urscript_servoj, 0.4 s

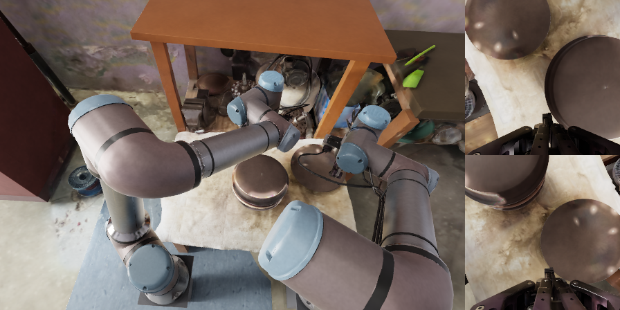R joints 58 -106 129 -113 -89 84, 362 -322 162, 0 1 -100, 91 -42 0, 0. L joints 44 -76 99 -114 -92 -110, 486 -60 164, -1 -2 -100, -90 43 0, 0. Camera -119 42 951, 57 1 -82, 5 -100 2
servoj([1.0191, -1.8584, 2.2542, -1.9667, -1.5480, 1.4652]) # right
rq_move(255) # right
servoj([0.7751, -1.3185, 1.7262, -1.9830, -1.5995, -1.9200]) # left
rq_move(255) # left

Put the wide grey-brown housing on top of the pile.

servoj([0.9598, -1.7920, 2.2195, -1.9971, -1.5467, 1.4058]) # right
servoj([0.7561, -1.2482, 1.6471, -1.9718, -1.5993, -1.9397]) # left
rq_move(254) # left
